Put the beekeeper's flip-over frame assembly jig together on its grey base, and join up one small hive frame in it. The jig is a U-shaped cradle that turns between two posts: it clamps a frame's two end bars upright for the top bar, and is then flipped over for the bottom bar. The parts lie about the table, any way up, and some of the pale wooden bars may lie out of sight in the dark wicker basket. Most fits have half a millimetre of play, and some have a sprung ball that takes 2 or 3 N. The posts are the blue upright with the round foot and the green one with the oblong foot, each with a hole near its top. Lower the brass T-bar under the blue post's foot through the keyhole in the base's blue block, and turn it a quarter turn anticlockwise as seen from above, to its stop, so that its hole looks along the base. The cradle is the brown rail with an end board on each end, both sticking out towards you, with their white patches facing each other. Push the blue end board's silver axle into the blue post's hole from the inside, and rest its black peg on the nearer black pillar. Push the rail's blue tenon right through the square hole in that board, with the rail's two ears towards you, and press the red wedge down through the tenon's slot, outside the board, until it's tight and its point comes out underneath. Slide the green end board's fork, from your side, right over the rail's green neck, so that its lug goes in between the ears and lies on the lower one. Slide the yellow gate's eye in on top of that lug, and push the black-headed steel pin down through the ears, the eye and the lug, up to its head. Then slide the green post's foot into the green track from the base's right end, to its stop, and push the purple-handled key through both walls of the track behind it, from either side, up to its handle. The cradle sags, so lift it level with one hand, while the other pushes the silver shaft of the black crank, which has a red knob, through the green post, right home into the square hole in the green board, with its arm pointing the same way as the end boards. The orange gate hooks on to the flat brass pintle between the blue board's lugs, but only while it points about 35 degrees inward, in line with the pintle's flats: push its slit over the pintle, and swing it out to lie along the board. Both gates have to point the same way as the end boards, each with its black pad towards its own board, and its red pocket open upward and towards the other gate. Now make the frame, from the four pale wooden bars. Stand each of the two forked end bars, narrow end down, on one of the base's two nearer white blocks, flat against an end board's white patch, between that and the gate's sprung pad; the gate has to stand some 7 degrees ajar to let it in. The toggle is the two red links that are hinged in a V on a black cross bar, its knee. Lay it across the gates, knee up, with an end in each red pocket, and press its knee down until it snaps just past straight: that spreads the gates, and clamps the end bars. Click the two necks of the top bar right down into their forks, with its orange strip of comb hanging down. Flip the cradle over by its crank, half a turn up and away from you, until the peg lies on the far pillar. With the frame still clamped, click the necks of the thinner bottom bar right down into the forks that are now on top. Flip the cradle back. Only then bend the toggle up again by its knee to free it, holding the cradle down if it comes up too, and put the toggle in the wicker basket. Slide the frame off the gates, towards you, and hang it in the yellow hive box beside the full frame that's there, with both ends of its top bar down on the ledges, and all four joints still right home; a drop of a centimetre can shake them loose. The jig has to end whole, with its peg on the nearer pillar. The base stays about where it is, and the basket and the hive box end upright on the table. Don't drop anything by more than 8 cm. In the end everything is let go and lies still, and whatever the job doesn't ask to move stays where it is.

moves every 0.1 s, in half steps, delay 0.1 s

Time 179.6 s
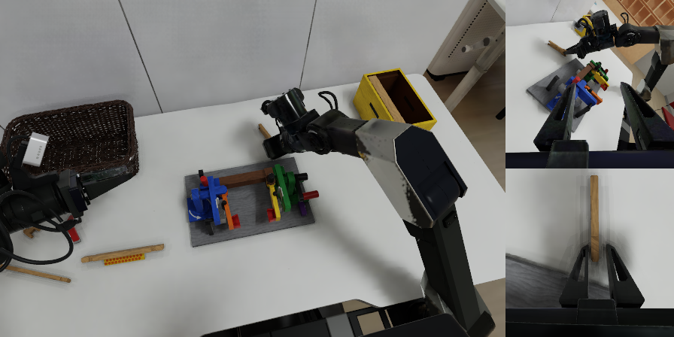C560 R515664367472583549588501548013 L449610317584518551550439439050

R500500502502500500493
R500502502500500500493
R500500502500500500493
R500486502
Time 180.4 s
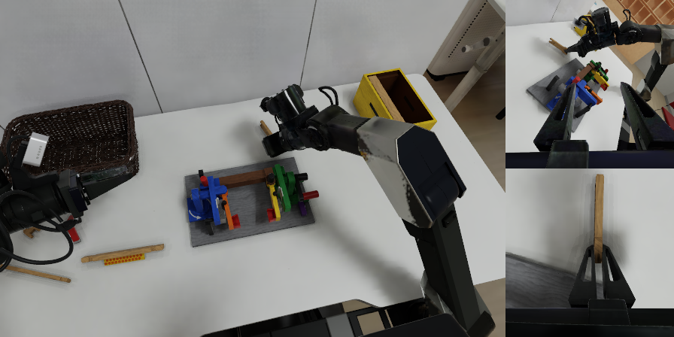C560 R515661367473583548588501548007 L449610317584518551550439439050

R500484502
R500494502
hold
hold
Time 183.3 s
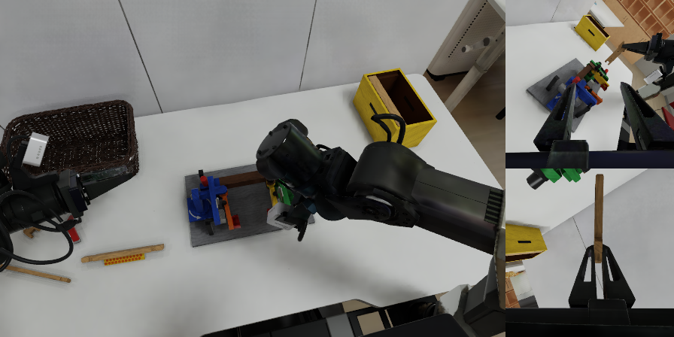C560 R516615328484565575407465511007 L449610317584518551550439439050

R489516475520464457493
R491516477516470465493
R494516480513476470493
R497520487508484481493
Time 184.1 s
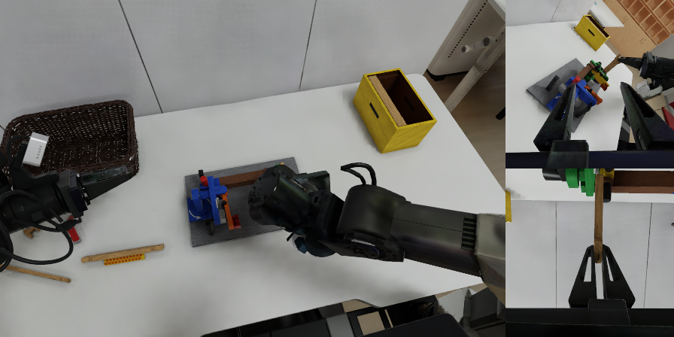C560 R514623323484559579402502479007 L449610317584518551550439439050

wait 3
R498504498
R498508500498504500493
R500512500
R498514502
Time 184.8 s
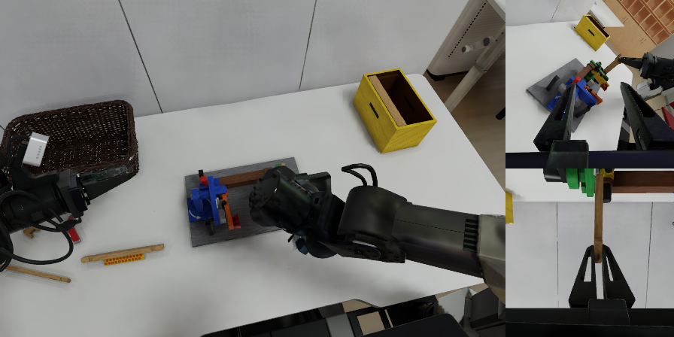C560 R515623323484559579402501480007 L449610317584518551550439439050

R498514502
R500514500
R500512500
R500512500
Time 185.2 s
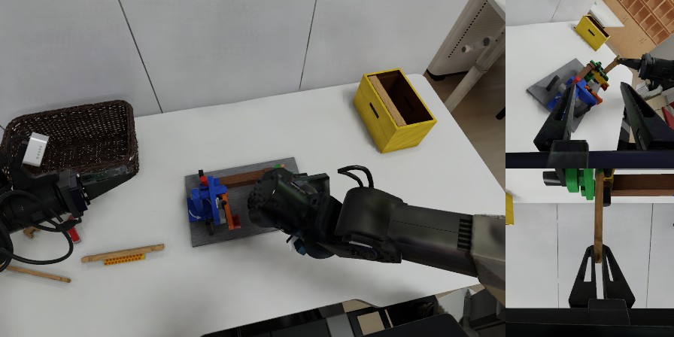C560 R514624323484559579402501480007 L449610317584518551550439439050

R498514500
R498518500
R500518500
R500518500
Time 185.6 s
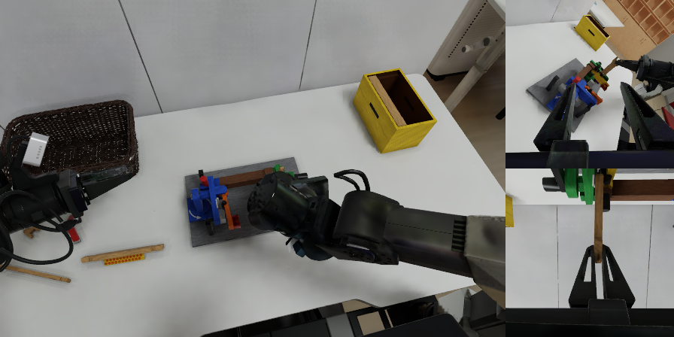C560 R514626323484559579402500480007 L449610317584518551550439439050

R500520500
R500518500
R500520500
R500520502
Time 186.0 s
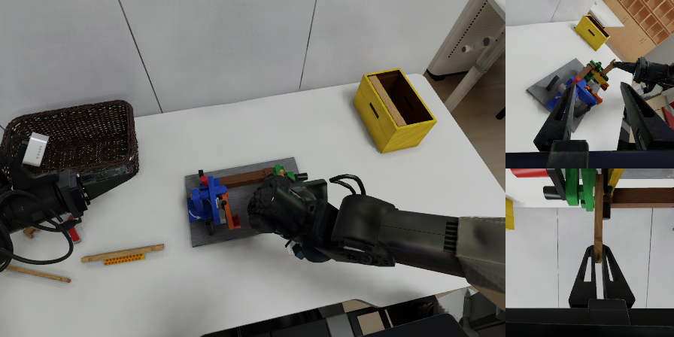C560 R514629323484559579402500480007 L449610317584518551550439439050

R500520500
R500518500
R500520500
R500518500
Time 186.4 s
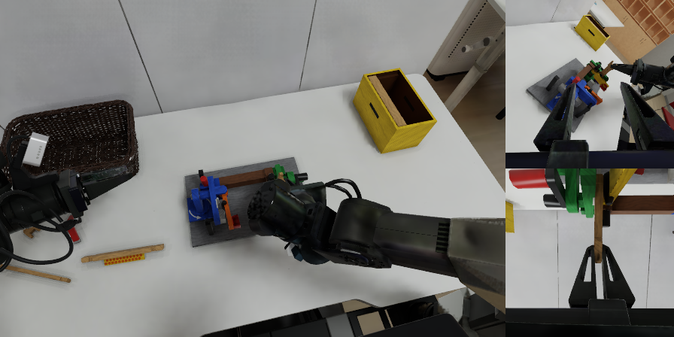C560 R514631323484559579402500480007 L449610317584518551550439439050

R500520500
R500520500
R500518502
R500518502
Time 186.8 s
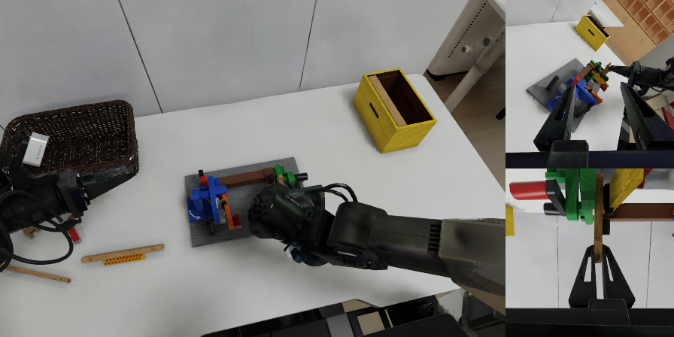C560 R514634323484559579402500480007 L449610317584518551550439439050

R500520502
R502520500
R502520500
R500520502
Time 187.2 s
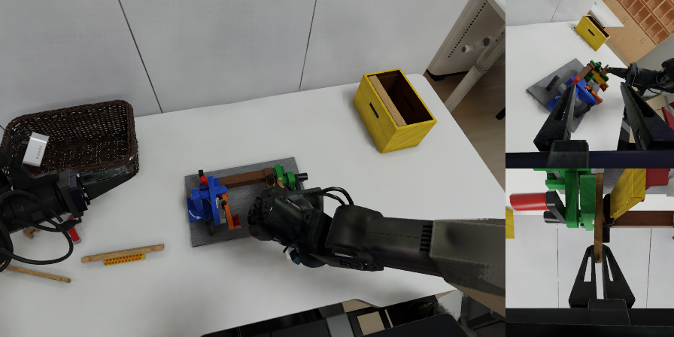C560 R514637323484559579402500480007 L449610317584518551550439439050

R500518502
R500516502
R500514500
R500510500
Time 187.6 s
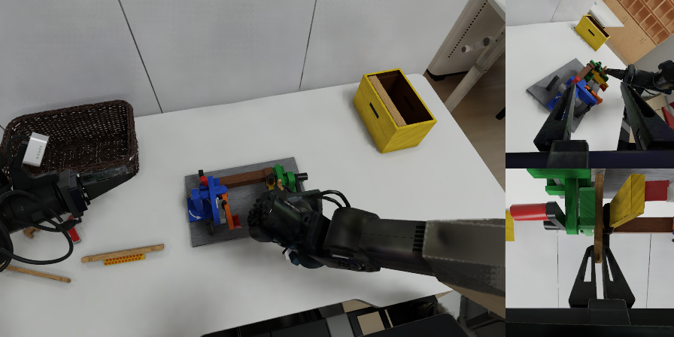C560 R514639323484559579402500480007 L449610317584518551550439439050

R502508500
R500506502
R500504500
R500504500
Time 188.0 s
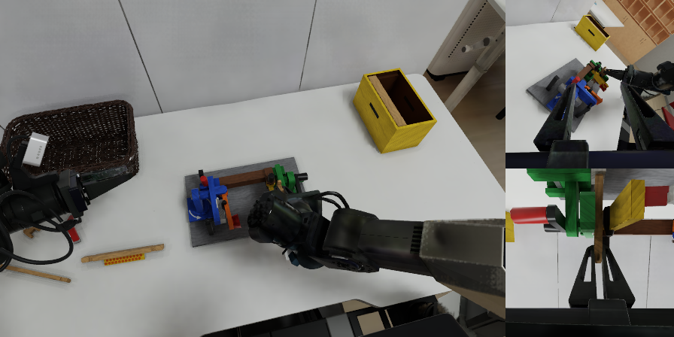C560 R514640323484559579402501480007 L449610317584518551550439439050

R500504500
R500504500
R500504500
R500504500
hold
hold
hold
R500500500
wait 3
R500494502502500502514 L487510505509496514491
R500486502503500505512 L473520510520490529491
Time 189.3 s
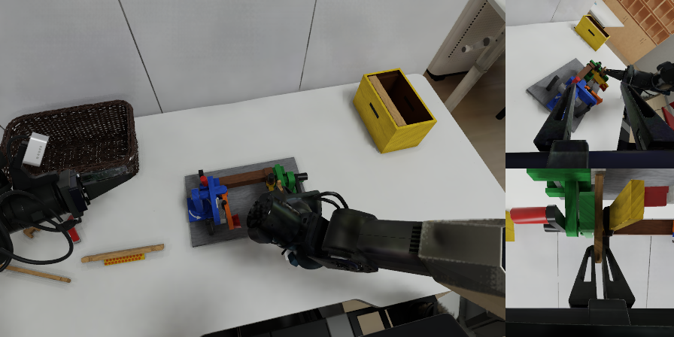C560 R514640323485559580402501480008 L449611317584519551551441438048

R503474488503500505508 L458528513523486542494
R504462472 L451536510524488550500
R505446460 L446536504520492556500
R502432455505498507500 L445536500520494558500
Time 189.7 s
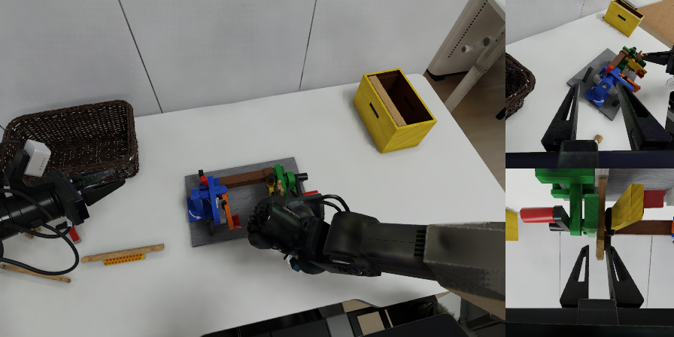C560 R515638320486559579402502481018 L440619319571535561570472435041

R503428478496504518532 L444536496516498559500
R504432499486510528532 L442538491513502560500
R508456520477522540519 L443538489509508559500
R512482531471528547500 L441538489505510561500
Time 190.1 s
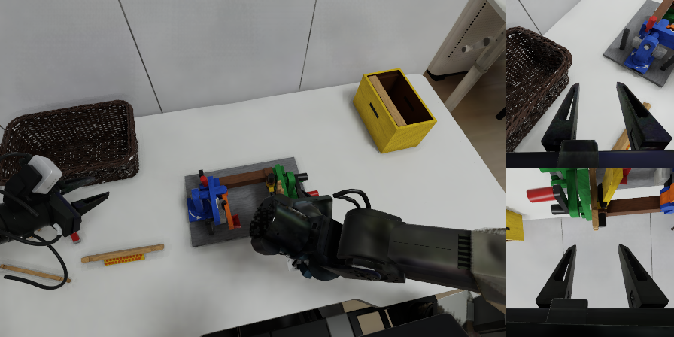C560 R516629316483563575402489487048 L429628318551555566573513433041

R515496536469530546500 L439540491499514559500
R517498536469532546500 L439542491495518558500
R515496534469532548500 L438544493492522556500
R517494534469534546500 L438542493490526553500
